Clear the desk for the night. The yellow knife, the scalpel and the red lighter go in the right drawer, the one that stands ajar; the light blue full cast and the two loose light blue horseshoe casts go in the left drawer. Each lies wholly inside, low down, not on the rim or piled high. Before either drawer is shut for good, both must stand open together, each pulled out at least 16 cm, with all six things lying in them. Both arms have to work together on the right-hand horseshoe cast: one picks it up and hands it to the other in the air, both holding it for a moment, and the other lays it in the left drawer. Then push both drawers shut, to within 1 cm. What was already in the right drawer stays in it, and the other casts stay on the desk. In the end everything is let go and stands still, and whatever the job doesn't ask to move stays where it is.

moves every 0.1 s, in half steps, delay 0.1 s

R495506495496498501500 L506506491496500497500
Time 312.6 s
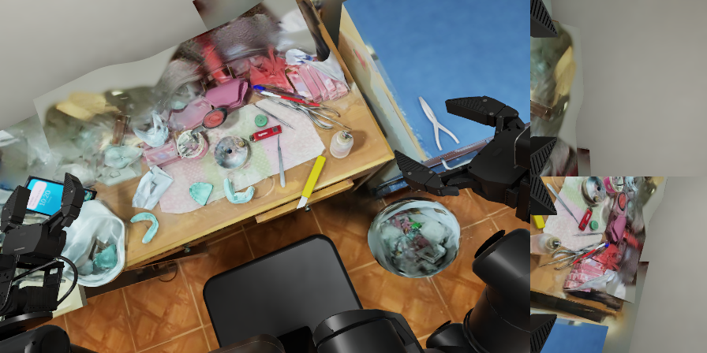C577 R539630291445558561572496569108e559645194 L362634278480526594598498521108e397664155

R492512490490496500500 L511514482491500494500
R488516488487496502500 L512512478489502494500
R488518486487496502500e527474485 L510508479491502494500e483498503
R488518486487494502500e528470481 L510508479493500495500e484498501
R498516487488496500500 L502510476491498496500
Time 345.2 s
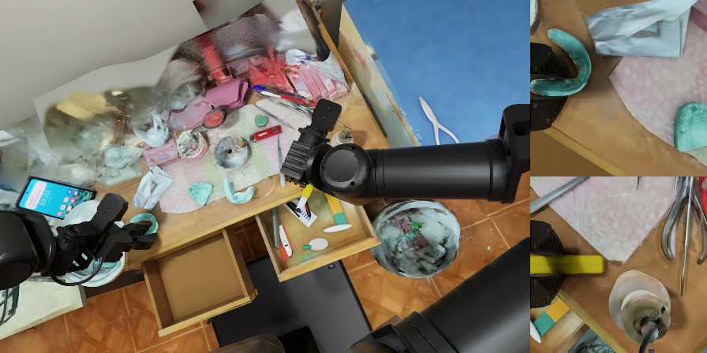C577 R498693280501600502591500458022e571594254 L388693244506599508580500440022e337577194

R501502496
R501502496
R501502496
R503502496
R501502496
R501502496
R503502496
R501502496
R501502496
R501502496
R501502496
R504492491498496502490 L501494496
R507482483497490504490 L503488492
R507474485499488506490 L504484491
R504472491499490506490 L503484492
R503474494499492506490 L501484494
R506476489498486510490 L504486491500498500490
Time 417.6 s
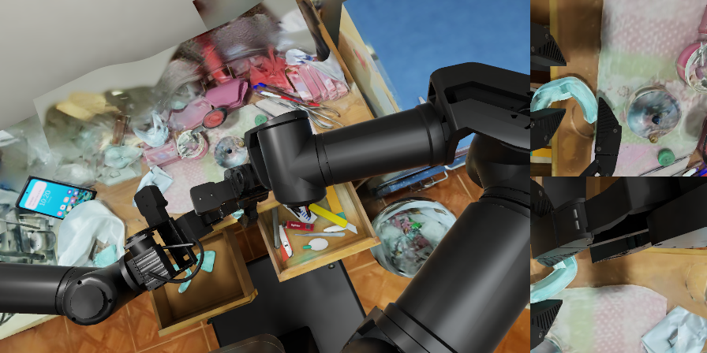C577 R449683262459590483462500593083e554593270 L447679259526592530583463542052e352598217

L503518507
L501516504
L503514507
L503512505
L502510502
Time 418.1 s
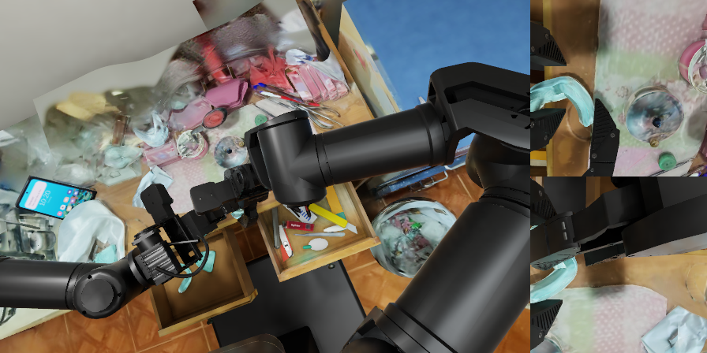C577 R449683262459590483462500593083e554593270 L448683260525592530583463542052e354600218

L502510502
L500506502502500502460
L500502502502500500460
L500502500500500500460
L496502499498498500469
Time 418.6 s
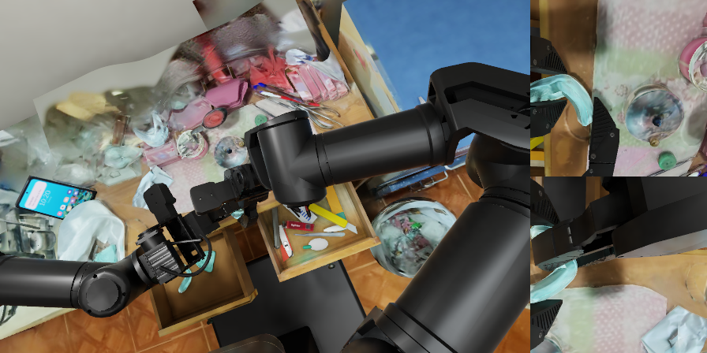C577 R449683262459590483462500593083e554593270 L449683261525592531583463542032e354601218

L496502499498500500469
L496502499500500502469
L496502499
L498502500
L498502498
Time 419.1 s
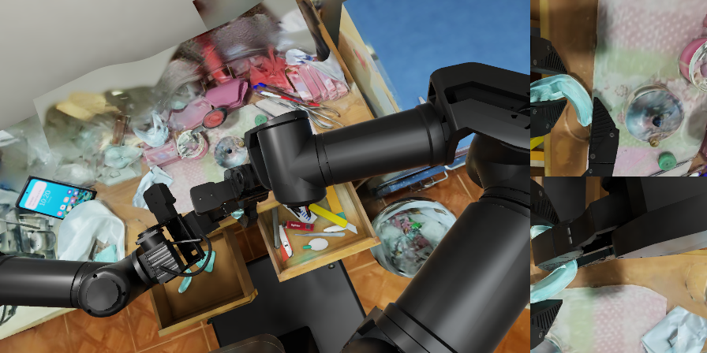C577 R449683262459589483462500593083e554593270 L449683261525592531583463542032e354601218

hold
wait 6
R500500500500502498526
R500500500500502498526
R497498504502500500521
R496498501502500502510 L507494507503500496473
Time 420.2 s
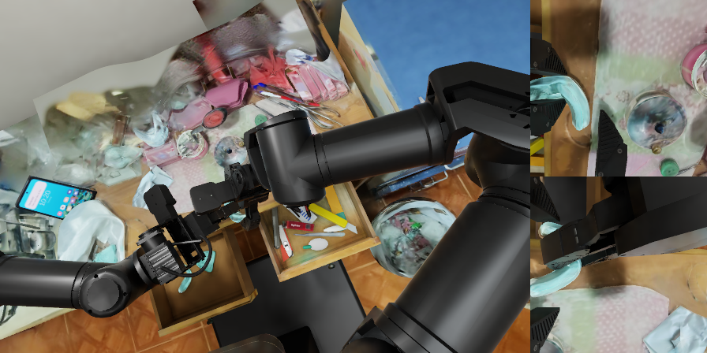C577 R449683263459590484463500593105e554593270 L448685259524593529583465543028e354601218

L505494507503500496473
L501496504502500498473
L501496504
hold
hold
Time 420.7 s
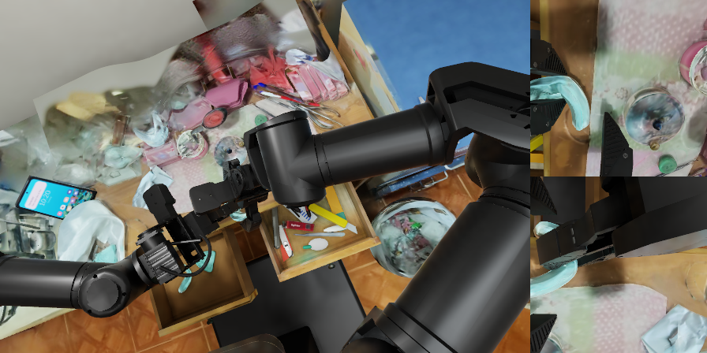C577 R449683262459590484463500593108e554593270 L448684260525592531583463542028e352600216

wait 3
L474500485
L448500472
L435504464
L443508455497506504490
L449512446497512508490
L465510459499510508490
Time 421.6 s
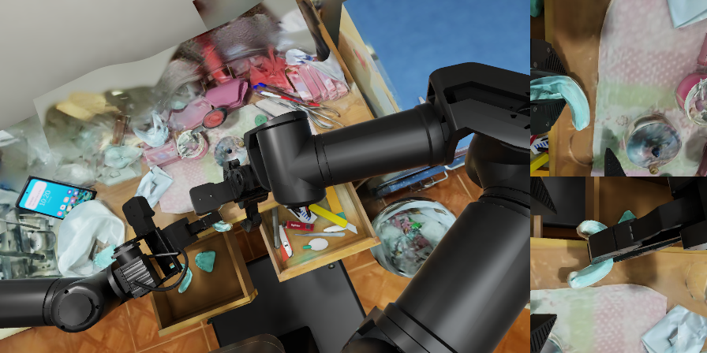C577 R449683262459590484463500593108e554593270 L435685251524593529585465539028e344597207

L476516453498514510490
L481522438498522514490
L482522444498520514490
L488524445498522514490
L489528437497526518490
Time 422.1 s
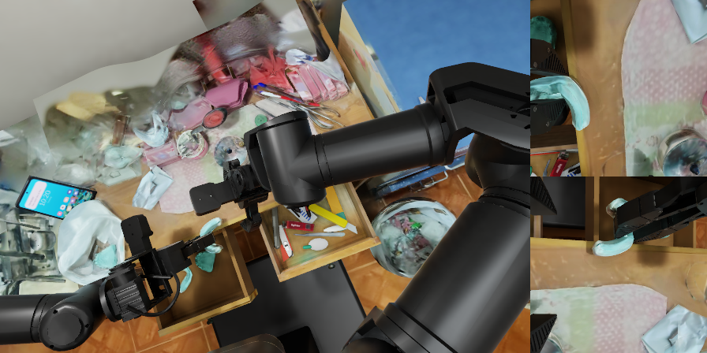C577 R449683262459590484463500593108e554593270 L430689239519595525594475524028e341594203

L495520450496518511490
L499520451496520511490
L496528442497526516490
L498522453498520512490e508514510
L498526453496518511490e508522510
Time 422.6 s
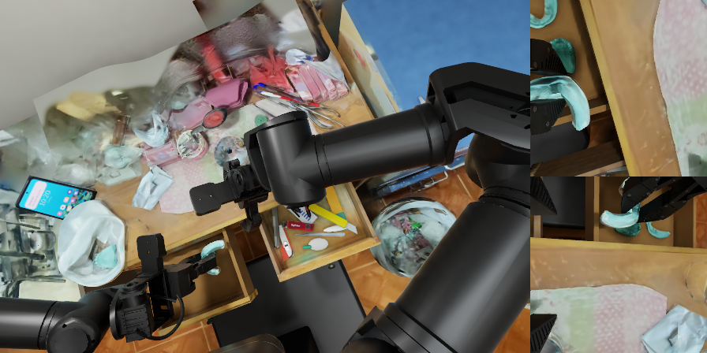C577 R449683262459590484463500593108e554593270 L429695226511597521599488505028e343595207

L498536445498522514490
L497534449496520511490
L494542452496516511490
L493548458498516512490
L494546456496512509490
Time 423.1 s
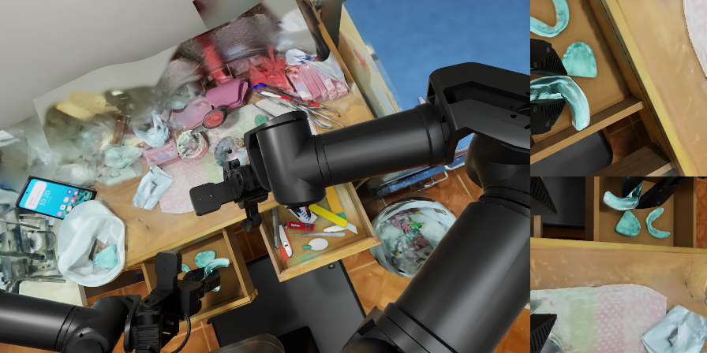C577 R449683262459590484463500593108e554593270 L428704215504598518599498489028e347601210

L492542474499506504490
L495540483
L494536487
L496530489
L497524491
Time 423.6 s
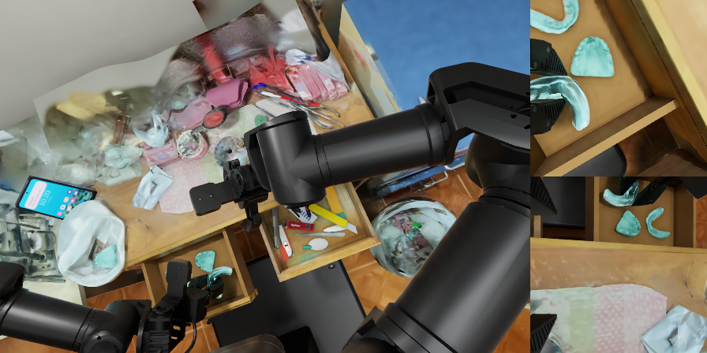C577 R449683262459590484463500593108e554593270 L427713211503598518599499486028e349608211

L497520493
L499516494
L497516495
L499514496
L499512496
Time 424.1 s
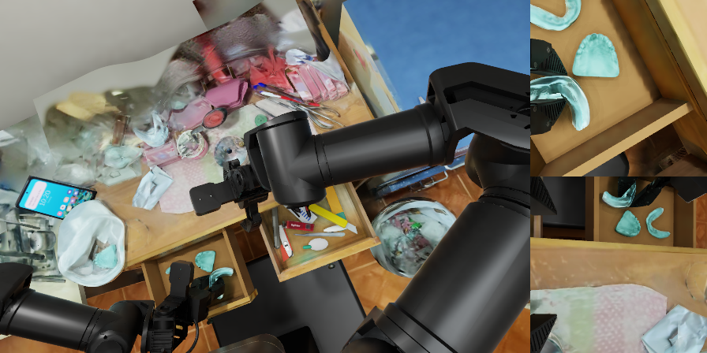C577 R449683262459590484463500593108e554593270 L427717210503598518599499486028e350610210

L501512496
L500508498498502502520
L500504500500502502520
L500500502502500500517e495506493
L498502500500500500507e494506491
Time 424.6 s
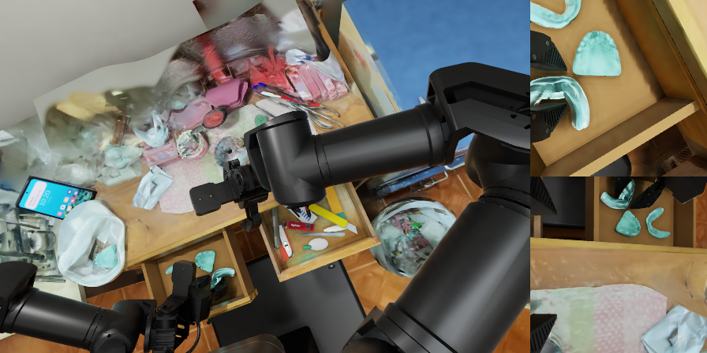C577 R449683262459590484463500593108e554593270 L427718210503598518599500485045e350611211

hold
hold
hold
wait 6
R513500498498502500500 L500492500
R523500494496506499500 L500484500
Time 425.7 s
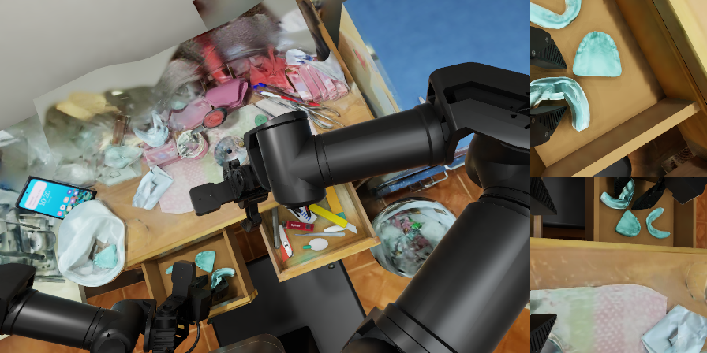C577 R450683262459590484463500593108e555593269 L426718210503598517599500485046e349611210

R530502493494506499500 L502480500
R530502491496506499500 L502480500
R528502493496508499500 L500480500
R528502491494508499500 L500480498500498500500
R530502493494506499500 L500480498
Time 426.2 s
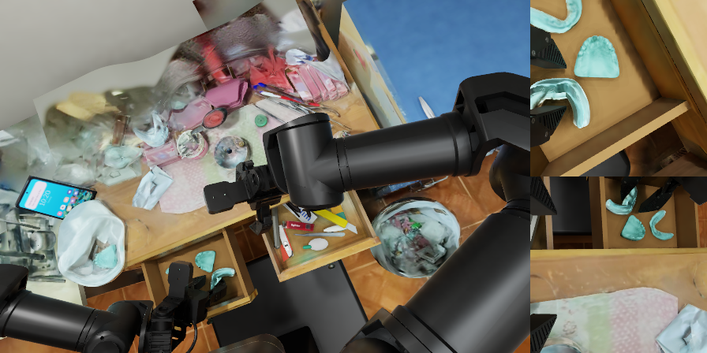C577 R457683261458589483470504595108e561592264 L426714210502598517599500486046e348609209

R522502492 L502484498
R520502491496508501490 L502482500
R523502486492512501490 L500478500
R528504483492512499491 L502476500500498498500
R525504484492512499495 L502476500
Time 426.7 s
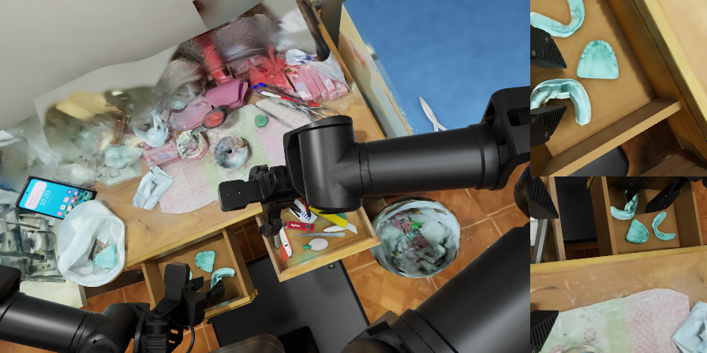C577 R463684258457588482477509597099e567592259 L426709210503598517599500487046e347606209

R525504484492512501500 L500474498
R520504489494508501500 L500480500
R519504485492510499491 L501484496502498498500
R520504481490512498491 L501482494
R524504482490514498493 L502482488
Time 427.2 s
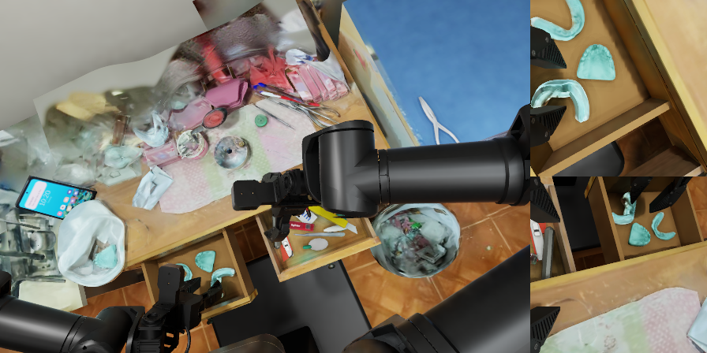C577 R469685255456587480487516598092e572592253 L427704210503598519599499488046e345604207

R524504482492514501500 L501482492500498498500
R521504485492512501500 L499484494
R521506484490514500490 L497486491502496498500
R521506484492514501490 L500486490502494498500
R522506480490514498492 L501488482500494498500
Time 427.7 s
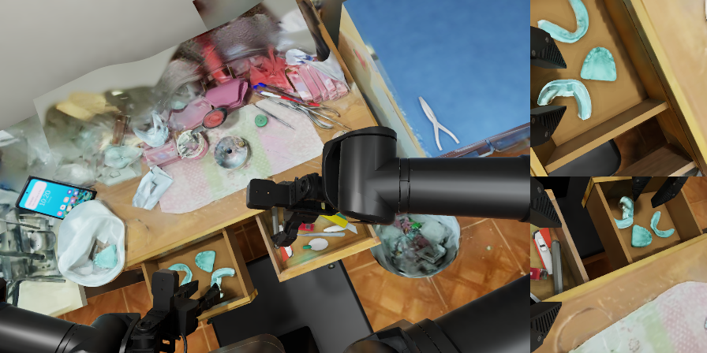C577 R475686251453586479499523597082e577591246 L426700208504598521600498491046e344604205

R522504480490514498500 L503486484501496496500
R519504485492512499500 L501490484
R519504483492512501490 L501492484500494498500
R519504483492514501490 L499492484505492497500
R522506480490516500492 L501494474503492496500
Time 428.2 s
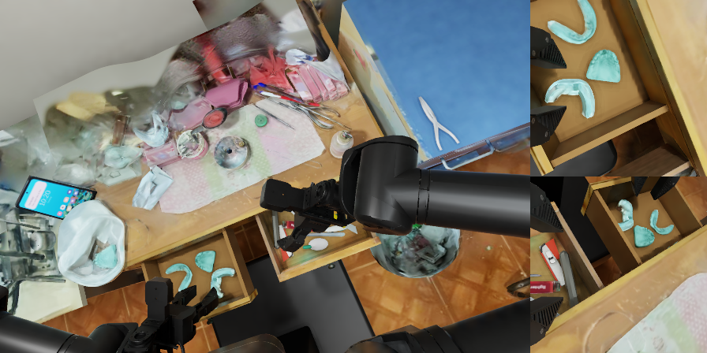C577 R480687247451585478511531594073e581590239 L426697206505597524600496496046e342607201

R522504480490514500500 L499496473501492496500
R519504483492512499500 L502496478499494496500
R517504485492512499491 L500498478500494498500
R519504483492514501491 L502498478503492496500
R522504482492516501493 L501502472501492496500
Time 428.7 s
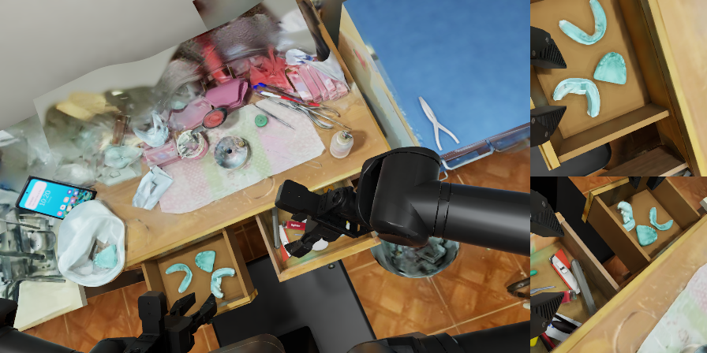C577 R485688243449583478523537590064e585588232 L426696202506596528600493502046e340612195

R522504480492516501500 L499500473501492496500
R517504483494512501500 L498502477501494496500
R519506483494512499492 L498502477501494496500
R522504482492514499493 L498502477501492496500
R522504480492516499494 L498504475500492498500
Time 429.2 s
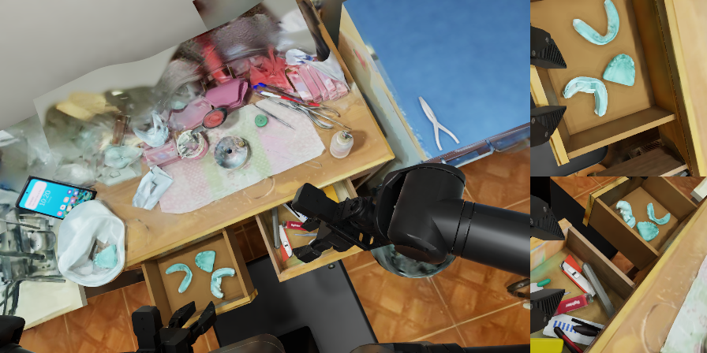C577 R491689239447582480534543584056e587586222 L426696197508595531599489508046e338616186

R522506482494516501500 L498504475501492496500e493520448
R519504483494514501500 L498504477501492496500e490514445
R520504481494514499494 L498502477501492496500
R518504481496516499494 L500502478503492496500
R522506482494518499500 L499504473501492496500
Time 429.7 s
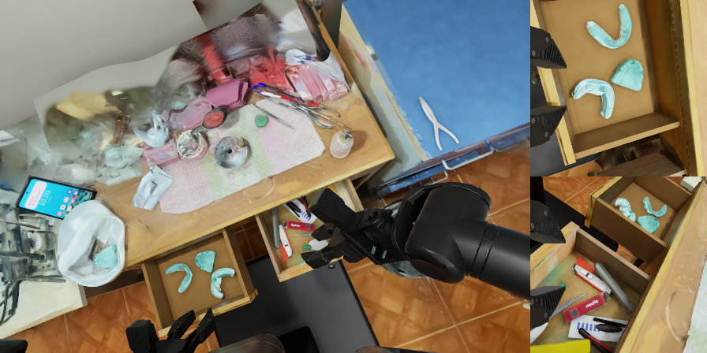C577 R496690235445582484545546576051e589583212 L426696192509593535598485514046e337620175

R524506482494516499500 L499506471501492496500e494504444
R519506483496514499500 L500504478501494496500e494500444
R519506483498514500500 L498506475499494496500
R522506482498516500500 L500504478501494494500
R522506480496518499500 L499506471501492494500
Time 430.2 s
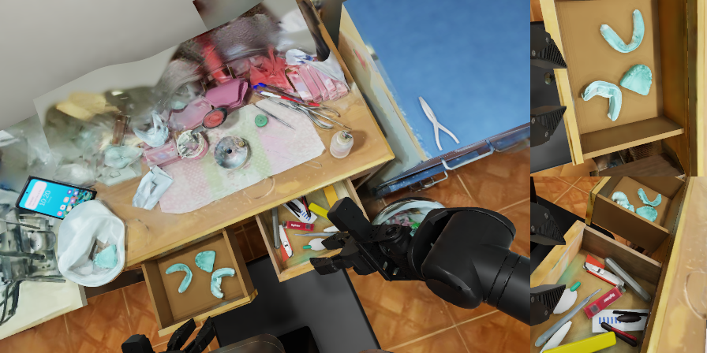C577 R501691231444582489556547568049e589579202 L426697187511592537596481520046e336621164

R520506479496518499500 L499506471501492494500e498494453
R517504485498514500500e494490454 L499508473499494496500e498492455
R519506483500516498500e491488450 L498508479499496496500
R519506485502518498500 L501506484501496494500
R522506480500518498500 L499508482501494496500
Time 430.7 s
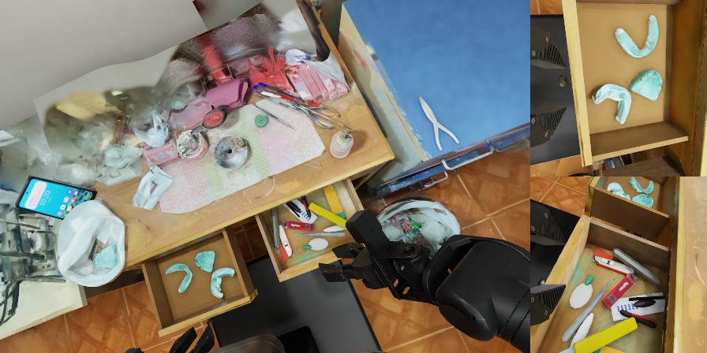C577 R507693227444583497566547559049e587575191 L426698182514591539594476525046e336620156

R522506480500518498500 L500508480499494496500
R515504484500514498500 L501506486
R515508484500514498500 L502508490501498496500
R517510485502516498500 L503510492501496496500e503502484
R522514482500520498500 L502510490501496496500e505504485
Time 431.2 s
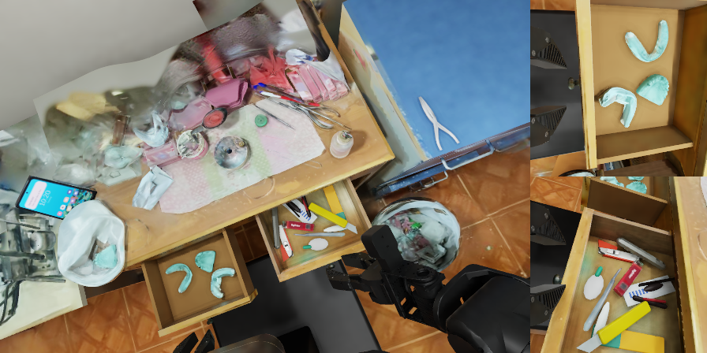C577 R511694223445584506574545550049e584571181 L426700179515591539592472528046e337621154

R524514482501520496500 L501510492
R517510487500512498500 L501508494500498498500
R508516487500510498500 L504510499501496496500
R506524489500512498500 L506514501503496496500
R504526489500514500500 L506516501503496496500
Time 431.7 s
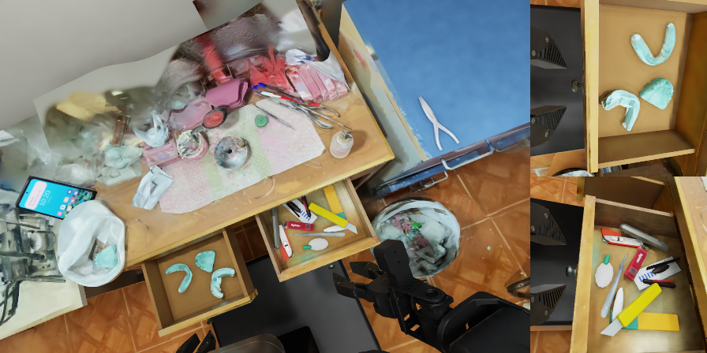C577 R515698220449585513581543540049e581571174 L426703178516590541590470531046e338623153

R503524492502512498500 L504516501
R503514496502508498500 L504510501
R496512499 L504508503500498498500
R494516501 L504508503
R492518501 L504510503
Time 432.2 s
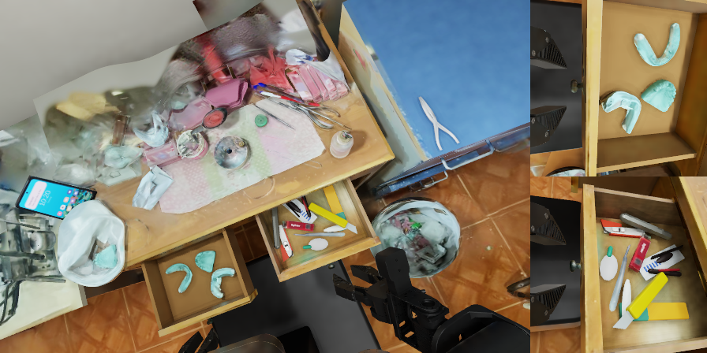C577 R515703219450585517584542535049e580575171 L427706178516589542589468532046e340626154

R492518501 L505510505500498498500
R492516501 L505508505
R492514501 L504508503
R494512499 L504506503
R496512499498500500500 L504506503500498498500
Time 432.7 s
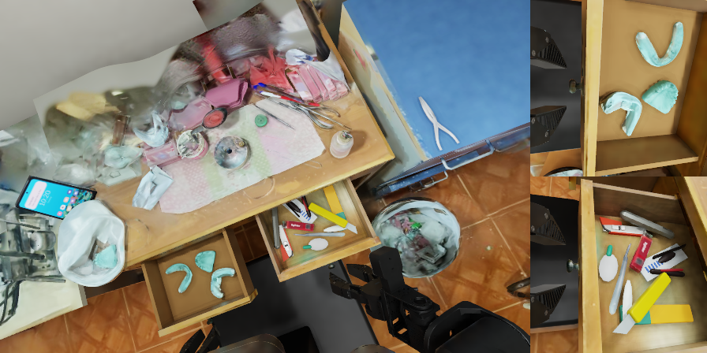C577 R513706219450585517584542535049e581580171 L427708179517589542589468533046e341628155

R496512499 L504506503
R496510501 L504506503
R496510499 L504504503
R496508499 L504502503
R496508499 L504502503
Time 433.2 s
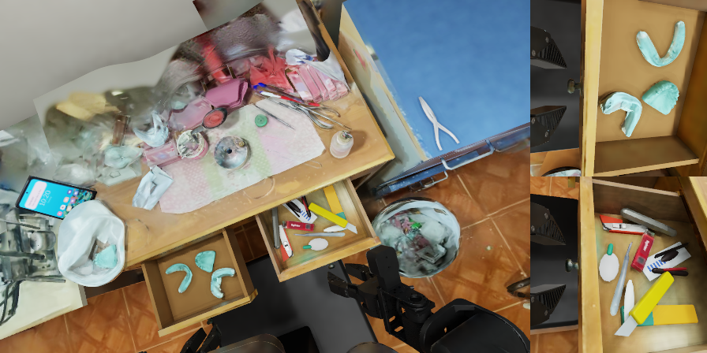C577 R512708219450585517584542534049e581582172 L427709180517589543588467534046e341629155

R498508500 L502504502500498498500
R498508500 L502504500
R498506500 L502504500
R498506500 L504502501
R498508498500500500500 L504502503
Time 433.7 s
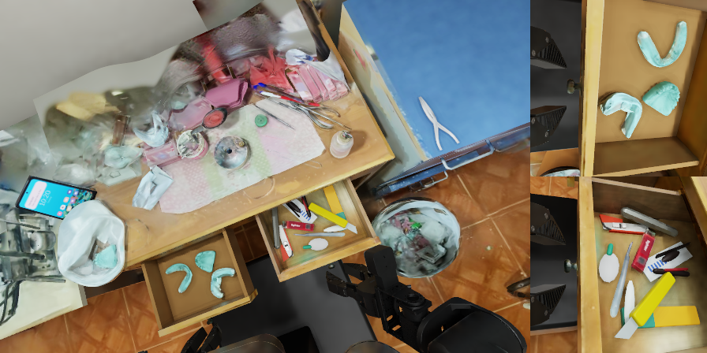C577 R511709219450585517584542534049e581584172 L428710180517589543588467534046e342630155

R498508498
R500506500 L502502502
R500506502 L502504502
R498506502 L502504502
R498506502 L502502502502498498500
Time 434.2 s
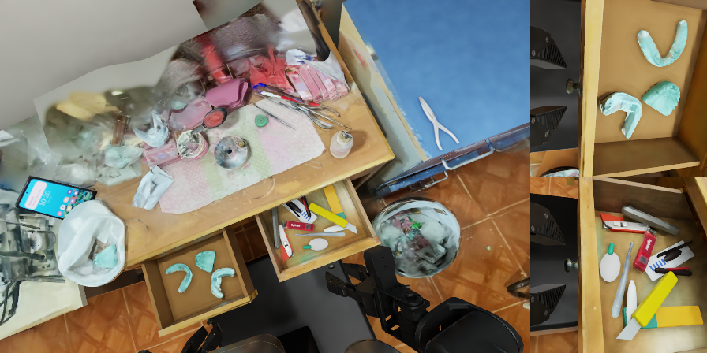C577 R511710219450585517584542534049e581585172 L428711180517589543588467534046e342630156

R498506500 L504502501
R500506500 L504502499
R500504500
hold
hold
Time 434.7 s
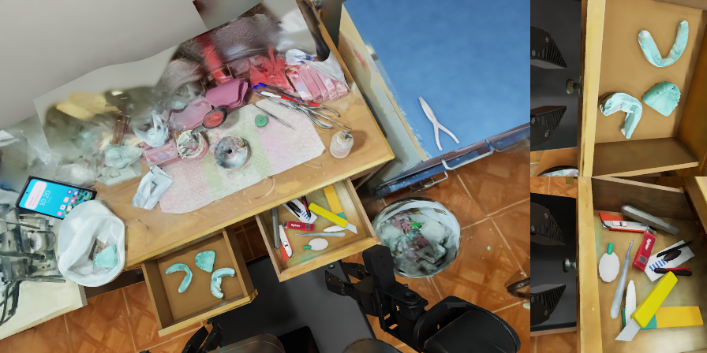C577 R511711219450585517584542534049e581587172 L428711180517588544587466535046e342631156

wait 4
R496500509502502500500 L496500511
R493500519506504503500 L490500523
R489498525506504503500 L487498528
R489498526506504503500 L487498528
R487498528506504503500 L489498528
R486498530508504503500 L488498532
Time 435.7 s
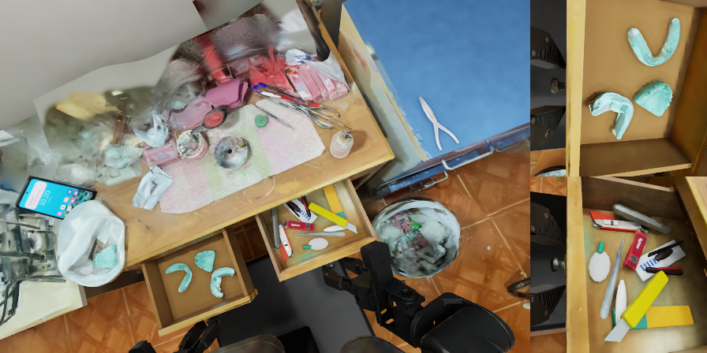C577 R509712224449584521584542534049e581589172 L426711186517588543587466535046e340628158

R491496525506502503500 L489496525
R492496523506504503500 L489496525
R489496528506504503500 L489498526
R488496534508504503500 L486498534
R488496534508504503500e492520488 L486496534
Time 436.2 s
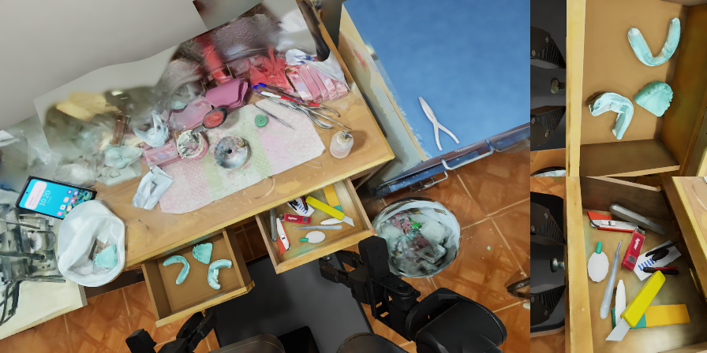C577 R506712229448582525584542534049e581593171 L424712192517588543587466535046e338625160

R488496532508504503500e490520488 L486496532
R488494532508504503500 L486496532
R490494523506502503500 L489496525
R489496525506504503500 L489496525
R489496528508504503500 L489498528
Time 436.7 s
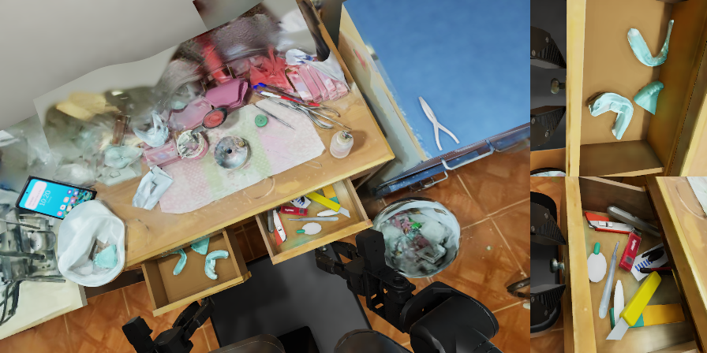C577 R504712234448580530584543534049e579597170 L421712198517589543587466535046e337622162

R488496534508504503500 L486496534
R488496534508504503500 L486496534
R488494532508504503500 L485496536
R488494532508504503500 L485496536
R491494525506504501500 L489496526
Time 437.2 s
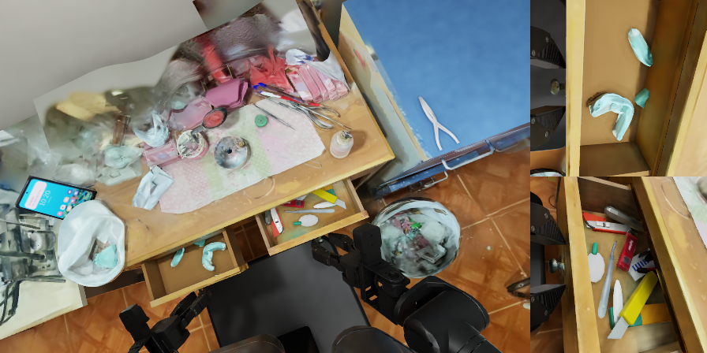C577 R502712241447577535584543534049e579602170 L418712204517589543587466535046e335618163

R491494525508504501500 L489496526
R489494526508504503500 L489496528
R486494532507504505500 L485494536
R486494534507504505500 L485494538
R486494534508504503500 L487494536
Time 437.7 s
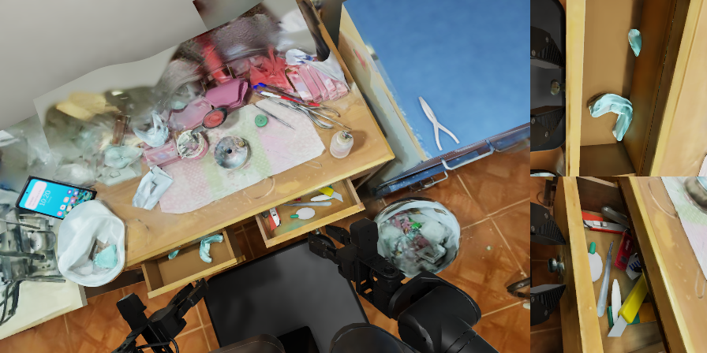C577 R500712246447575540584542534049e577606170 L416712210517589543587466535046e334616164

R488494532508504503500e486524489 L487494536
R491494525506504503500e488518490 L491494527
R492494523506504503500 L489494526
R489494526506504503500 L489496528
R488494530508504503500 L485496536502500500500
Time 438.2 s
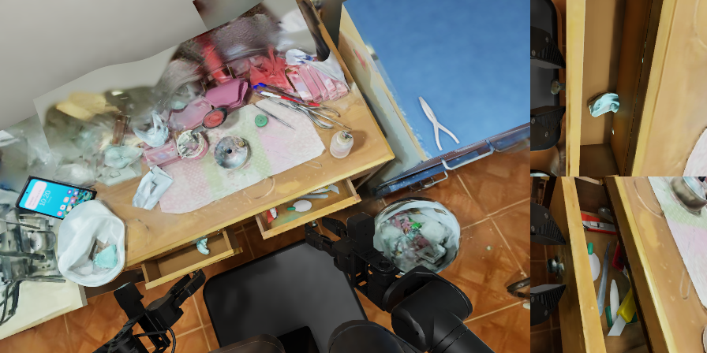C577 R498711251447572544584542533049e575610170 L414712216518589543587466535046e333614166

R488494532508504503500 L485496538
R488496530508504503500 L483496536
R489494528508504503500 L486496532
R491494525506504503500 L487496528
R492494523506502503500 L487496526
